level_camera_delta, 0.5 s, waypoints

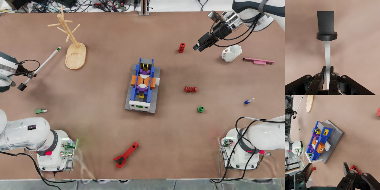R 291 766 538, -64 72 -26, 62 69 37, 70. L -705 974 497, 12 97 20, -86 0 52, 10. Camera 1039, 0 94 34, 100 0 0

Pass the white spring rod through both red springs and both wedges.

R500500500500500500501 L489532512499496500490
